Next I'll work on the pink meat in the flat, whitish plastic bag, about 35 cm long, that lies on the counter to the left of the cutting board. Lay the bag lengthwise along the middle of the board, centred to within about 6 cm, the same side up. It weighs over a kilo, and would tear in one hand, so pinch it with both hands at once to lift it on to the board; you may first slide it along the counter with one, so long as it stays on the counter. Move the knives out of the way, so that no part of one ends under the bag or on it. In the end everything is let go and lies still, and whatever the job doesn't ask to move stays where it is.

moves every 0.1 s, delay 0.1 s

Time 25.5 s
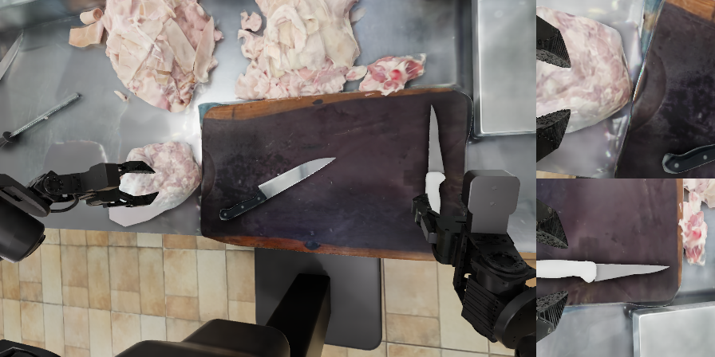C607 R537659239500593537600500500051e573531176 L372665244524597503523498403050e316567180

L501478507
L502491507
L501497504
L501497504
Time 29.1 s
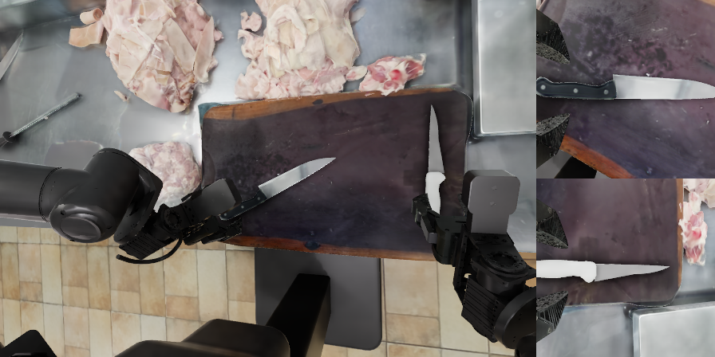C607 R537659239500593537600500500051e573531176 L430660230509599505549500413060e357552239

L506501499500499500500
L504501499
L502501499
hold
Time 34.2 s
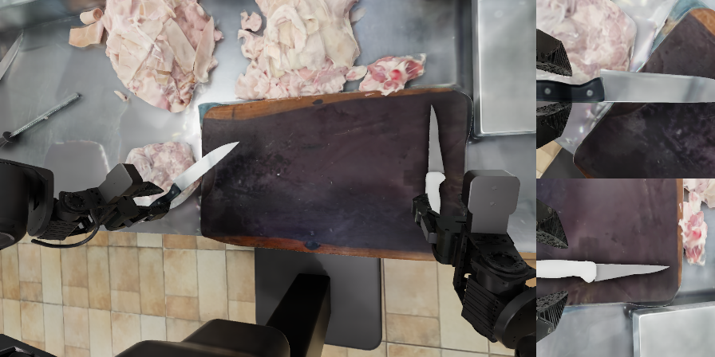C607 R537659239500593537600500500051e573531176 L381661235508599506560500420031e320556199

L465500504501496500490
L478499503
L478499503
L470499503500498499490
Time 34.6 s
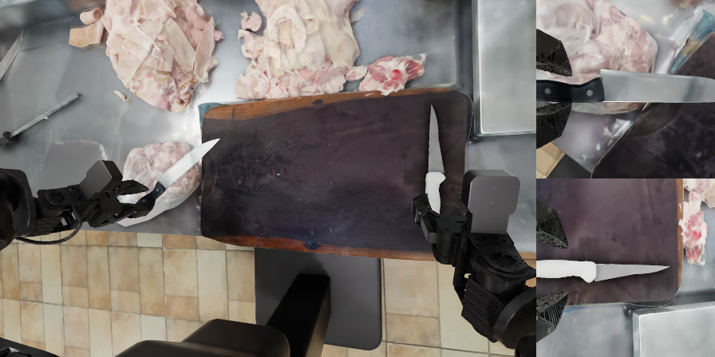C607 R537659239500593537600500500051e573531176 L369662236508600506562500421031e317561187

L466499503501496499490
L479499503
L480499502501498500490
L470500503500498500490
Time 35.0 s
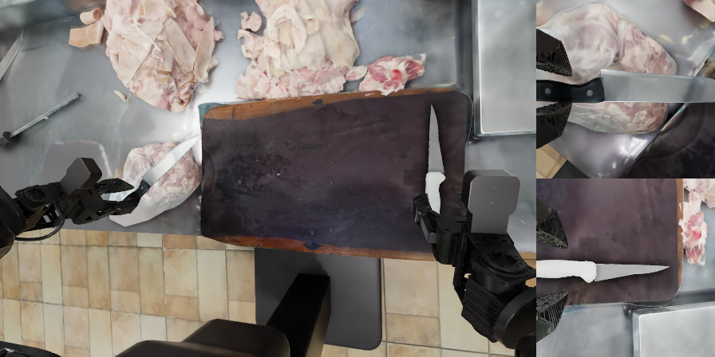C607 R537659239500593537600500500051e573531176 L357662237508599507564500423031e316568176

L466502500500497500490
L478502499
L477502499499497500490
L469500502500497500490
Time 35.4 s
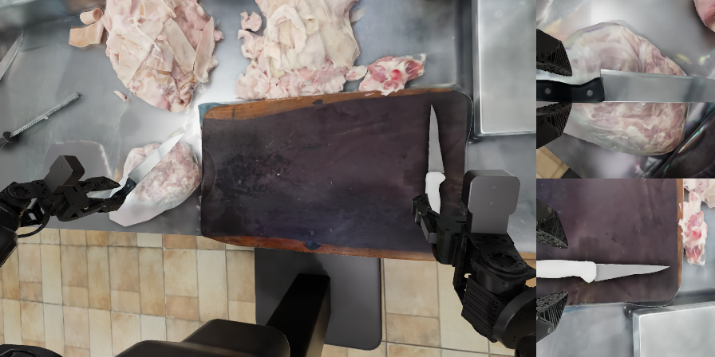C607 R537659239500593537600500500051e573531176 L346662238508599507566500425031e316571168

L462501502500496500490
L475502500
L474501500500497501490
L468500502
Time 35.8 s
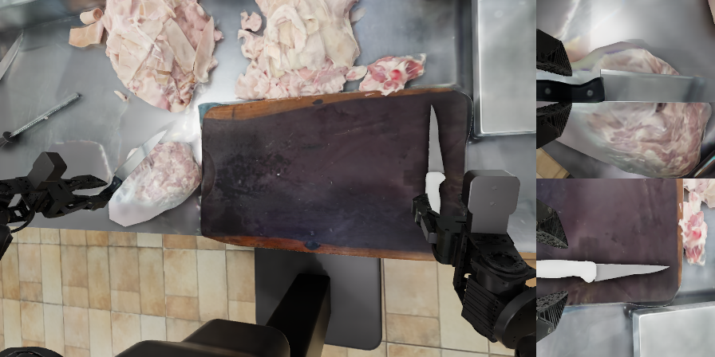C607 R537659239500593537600500500051e573531176 L335663239508599507568500427031e316571163

L461501502500497500490
L474501500500497500490
L474501501500497501490
L468500503501497500490
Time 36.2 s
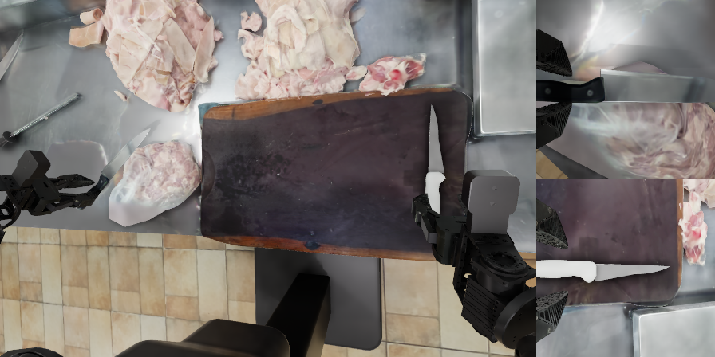C607 R537659239500593537600500500051e573531176 L323663240508599507570499429031e317570161

L460500503501496501490
L473500501
L475500501500498500490
L468500503500498500490
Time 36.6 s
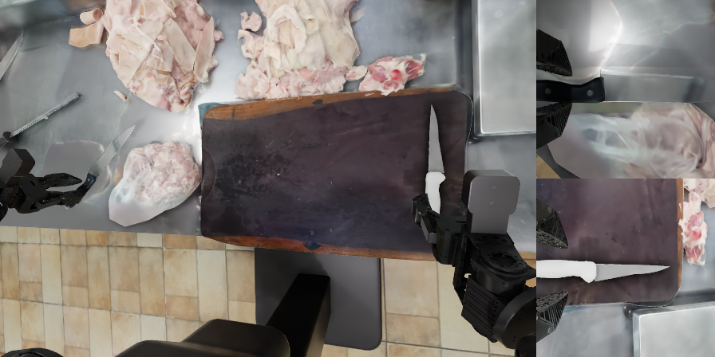C607 R537659239500593537600500500051e573531176 L312664241508599507572500431031e317570160

L460500503500496501490
L475499502
L475504502
L470508504500499500490
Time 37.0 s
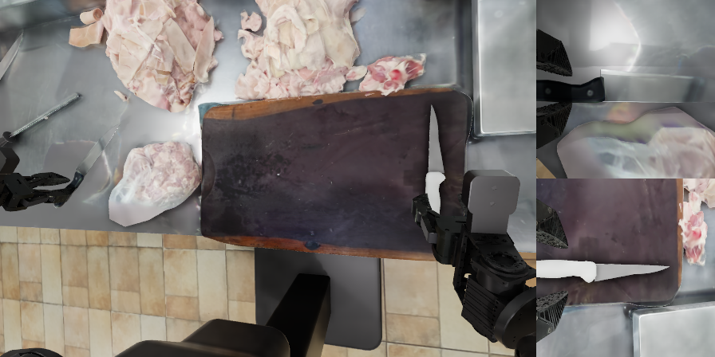C607 R537659239500593537600500500051e573531176 L300665242507599507574500433031e316570162

L463510502500496500490
L477505502
L489515502
L496525504
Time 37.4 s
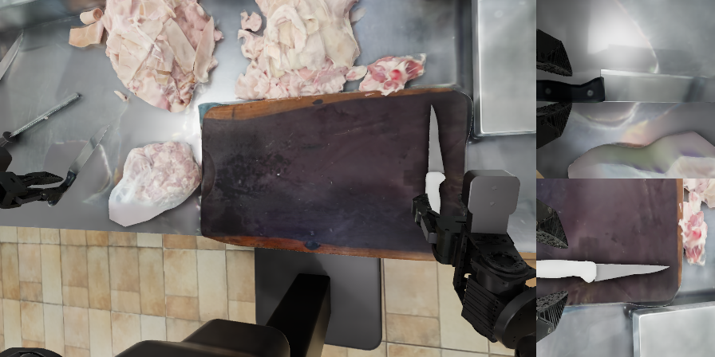C607 R537659239500593537600500500051e573531176 L289669243507599508576499435031e316569167

L495525500
L495520499
L496514499
L497511499
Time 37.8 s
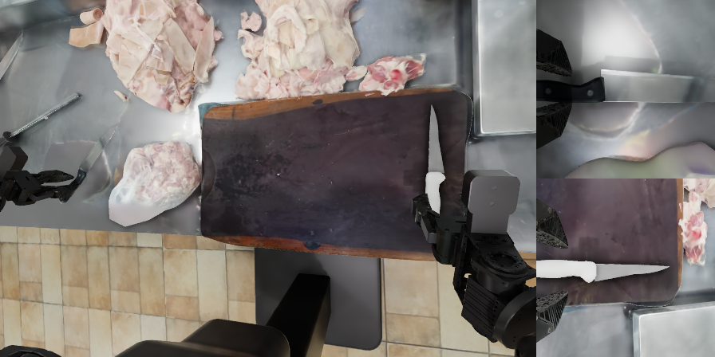C607 R537659239500593537600500500051e573531176 L288678244507599508576500435031e316569173

L499511500
L499510500
L499507500
L499506500
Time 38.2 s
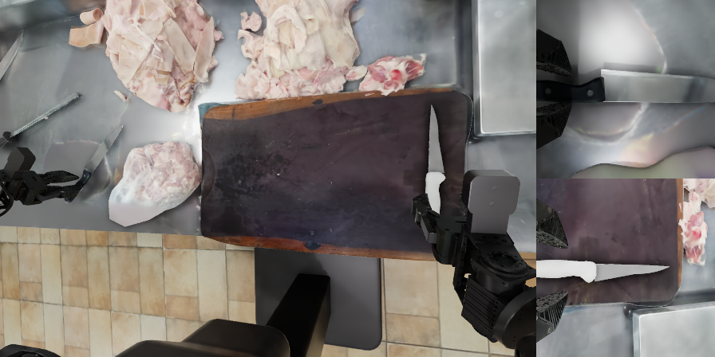C607 R537659239500593537600500500051e573531176 L288682243507599508576499435031e316569176

L499505501
L499505501
L499504501
L499504501
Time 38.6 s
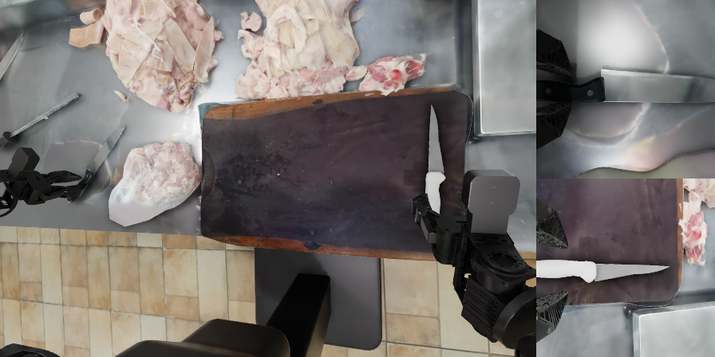C607 R537659239500593537600500500051e573531176 L288685243507599508576499435031e316569177

L499503501
hold
hold
hold
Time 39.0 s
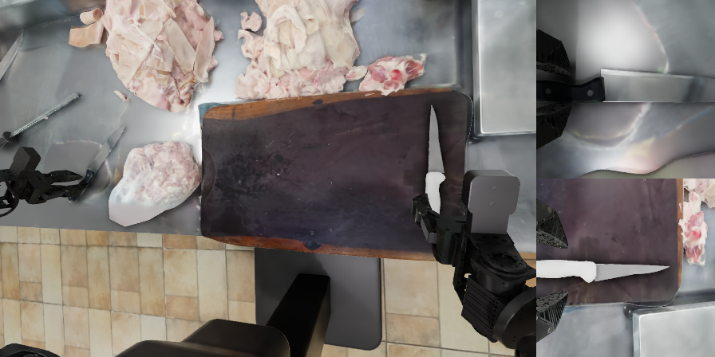C607 R537659239500593537600500500051e573531176 L288685244507599508576500435031e316569178

hold
L499501499500500501522
L499500499500500501522
L500499499500500500519
L500498500500500500508
L500488501
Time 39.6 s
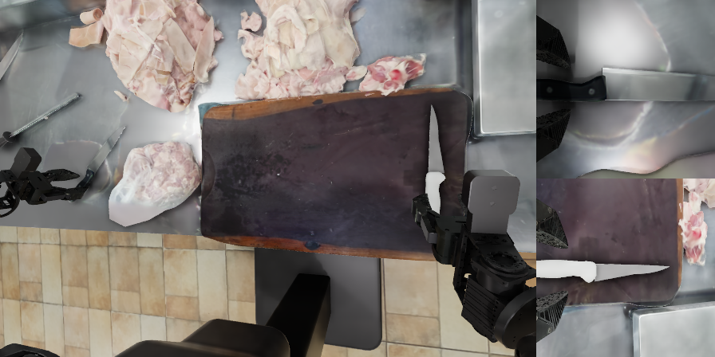C607 R537659239500593537600500500051e573531176 L288686243507599508576500435051e316569177

L500478502
L500467506
L500460507
L501474507
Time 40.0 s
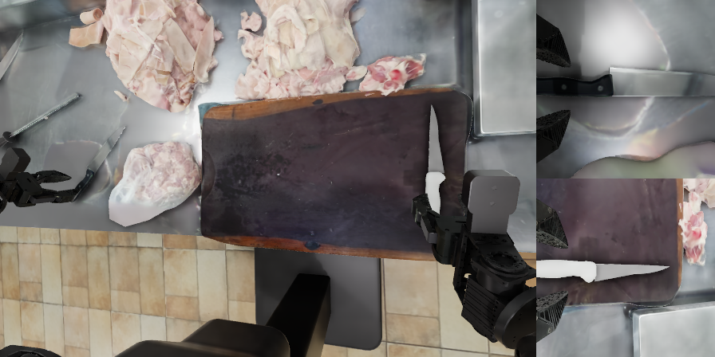C607 R537659239500593537600500500051e573531176 L287677242507600506576499435052e316569172

L501490507
L499497502
L499498502
L499498503
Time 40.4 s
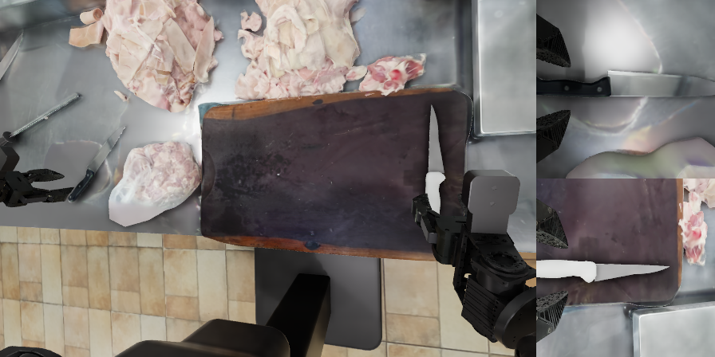C607 R537659239500593537600500500051e573531176 L288672243507600507576499435052e316569169

L499498502
hold
hold
hold
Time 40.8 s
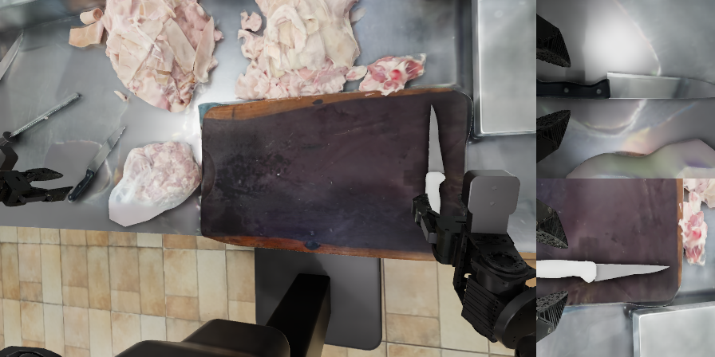C607 R537659239500593537600500500051e573531176 L288672243507599508576500435052e316569169

hold
L503500500501501498500e500501498
L512499499503503495500e501503492
L523498497505507491500e503506483
L534495495507511487500e504510477
L541492493508514486500e507514473
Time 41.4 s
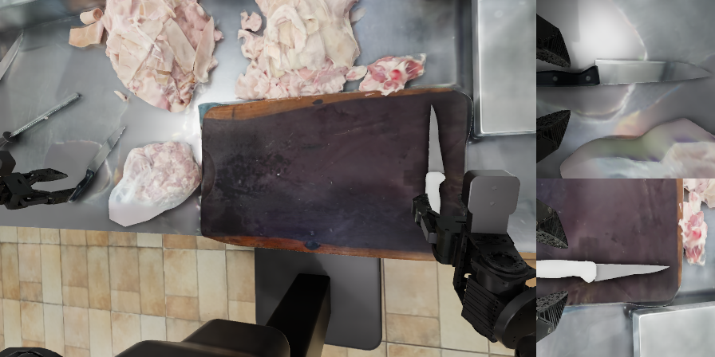C607 R537659239500593537600500500051e573531176 L295671243518598512570496429052e317571164

L546490490510516485500e509517470
L550487488511517485500e512519470
L547487484511517487500e513521472
L545488485511517489500e514521476
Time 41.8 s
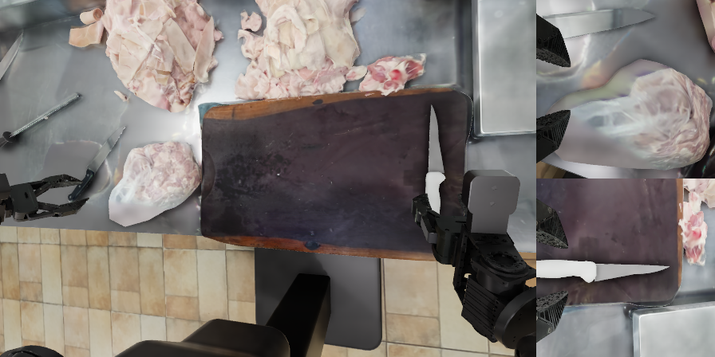C607 R537659239500593537600500500051e573531176 L314666237542589517549493413052e320578152

L538490486509515491500e513519481
L529492489507512494500e510515487
L517496494505507497500e507509492
L507499497502503498500e503504497
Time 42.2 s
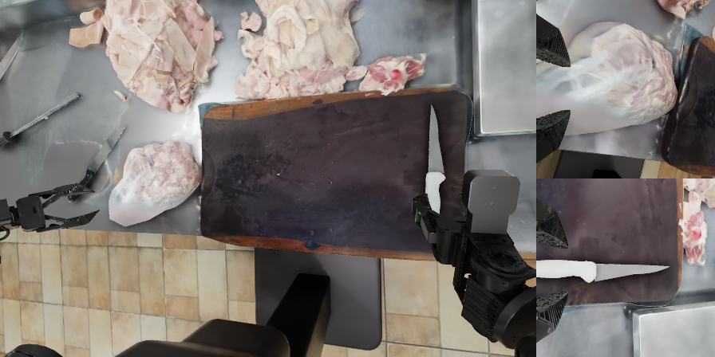C607 R537659239500593537600500500051e573531176 L328662231555582517530499405052e324585145

L502500499
hold
hold
hold
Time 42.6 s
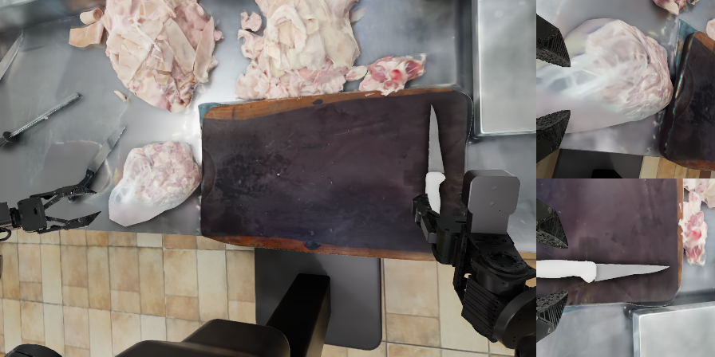C607 R537659239500593537600500500051e573531176 L329662230556581517528500404052e325586144

R498501501501499501500e500501500
R494502505502498502500e503506500
R487505510502497504500e506514500
R479507516504494507500e508522501
R471509522506492510500e509529502
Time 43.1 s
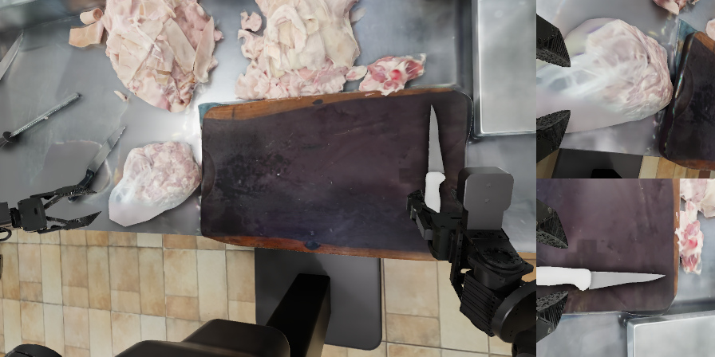C607 R533661242494592540600504504051e575535177 L329662230556581517529500404052e325586144

R465511524506492511500e510536504
R457511526507490512500e509543507
R449510528508487513500e507548509
R443510528508486514500e503552513
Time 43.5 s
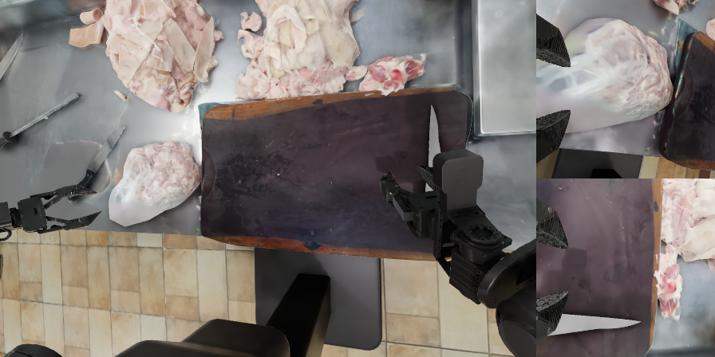C607 R518665253474585546596518520051e578550179 L329662230556581516528500404052e325586144

R435508528508485514500e499555518
R429507525508483514500e493557522
R422503524509481514500e487558527
R418504518509480513500e480557529
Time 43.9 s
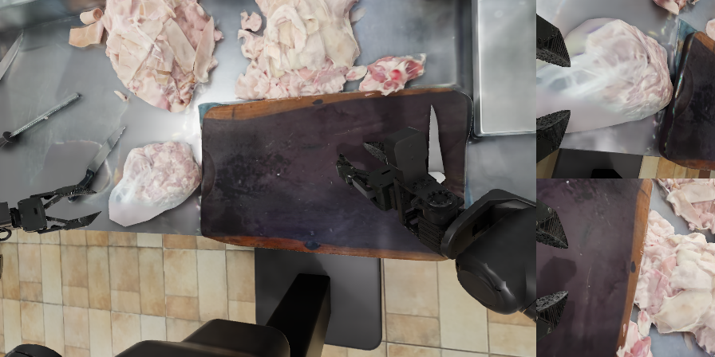C607 R491668264448571547583531546051e577572186 L329662230556581516528500404052e325586144

R413503511508478512500e473556533
R410499507509477510500e467551537
R408496503509476509500e460546539
R408495496509475508500e454540540
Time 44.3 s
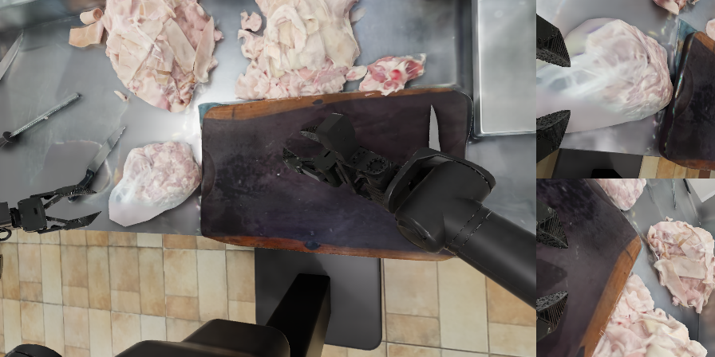C607 R457670269425557534558534574051e566593200 L329662230556581516528500404052e325586144

R410493493509476506500e450533540
R413492486509476504500e446527538
R416490483510475503500e443520536
R423490480509476501500e442514533
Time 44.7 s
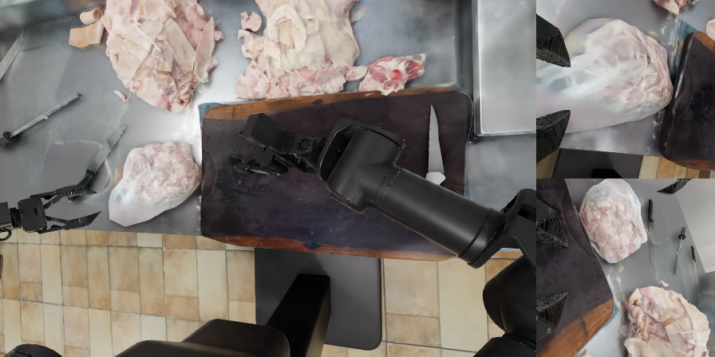C607 R421668265413548511525525593051e547606215 L329662230556581516528500404052e325586144

R430490478509478499500e443508530
R436489478509480499500e445503525
R443490477509481498500e448499521
R452492479509483497500e453496517
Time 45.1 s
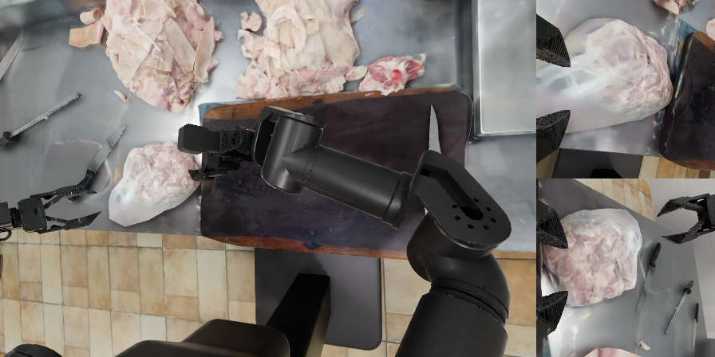C607 R394665257414550490495512599051e525609227 L329662230556581516528500404052e325586144

R459492481508485498500e458494513
R467494484507488498500e465494510
R475495487506491498500e472494507
R483496490504493498500e480495505
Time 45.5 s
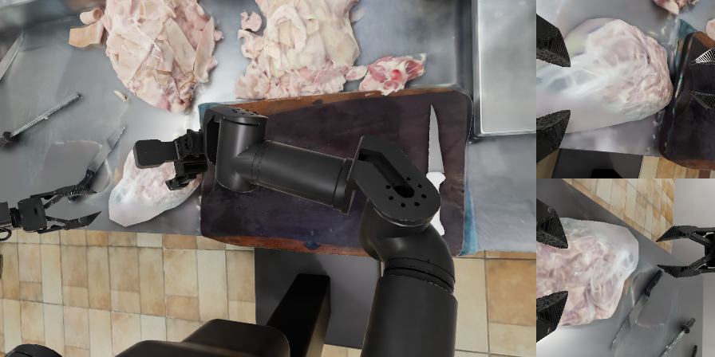C607 R379663250419555479476502597051e510608233 L329662230557581516528500404052e325586144

R490498494502496498500e487497503
R496500498e495499501
hold
hold
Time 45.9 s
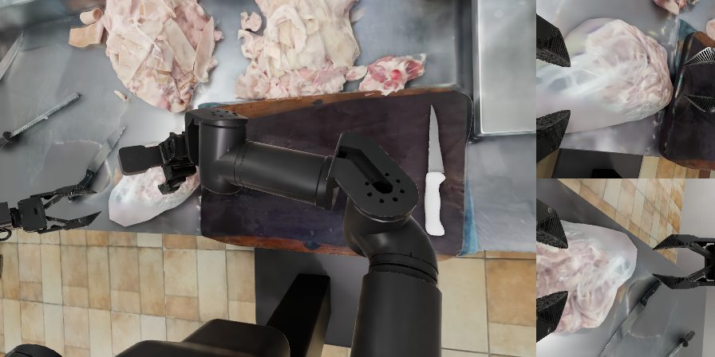C607 R375662248422557476471500596051e505607234 L329662230557581516528500404052e325586144

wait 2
R498505499500500500492 L501506500500500500494
R495509498500500500492 L502512501500500500494
R493512495500500500493 L503515501500500500495
R494510495 L502511501
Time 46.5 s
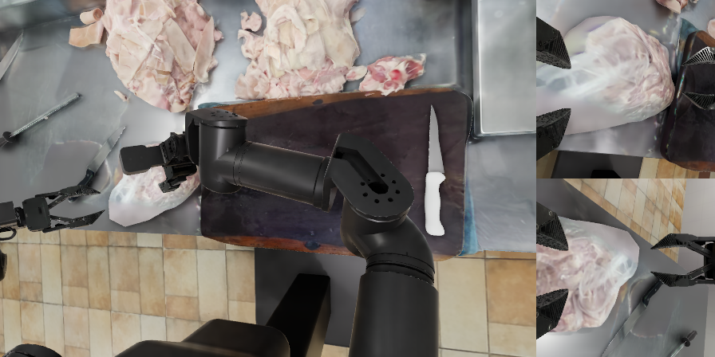C607 R374664248422558477471499596045e503607234 L330665231557581517529500404047e325586145

R496509496500500500493 L502511500500500501491
R497510498500500500493 L502513501500500501491
R497511497499500500495 L503515500500500500494
R496511496 L502515501
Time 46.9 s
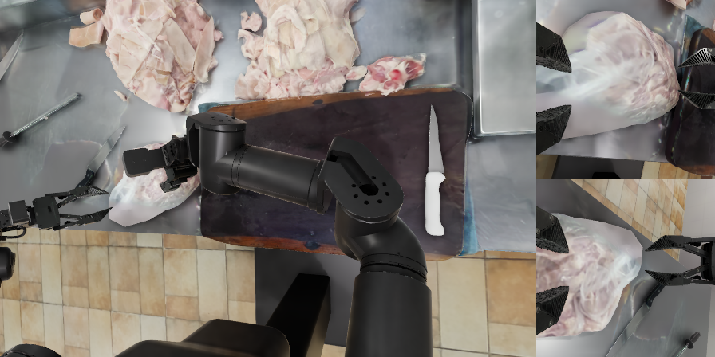C607 R373668248422558477471499596039e501608233 L331670231556581517529500404039e325587146

R496511496 L502515500
R498507496 L501509500
R499508497 L500509500
R499510498 L499511501
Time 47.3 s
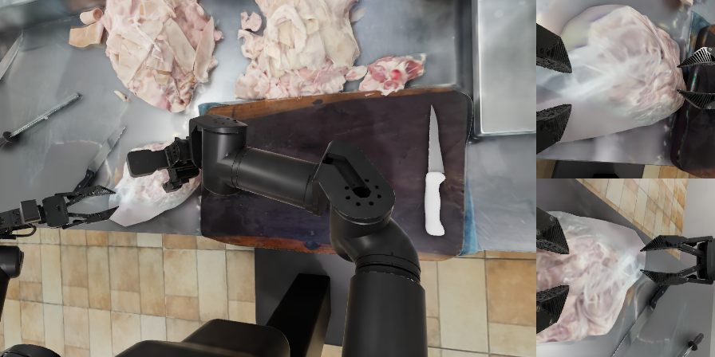C607 R372672247422558477471500596038e499610232 L332675231557581517529500404038e324588148

R499510498 L500511500
R501505499500500500487e500498502 L499504500499500500487
R502501499500500500487e502496504 L498499499499500500487
R503499498500499500477 L498499498500500500478
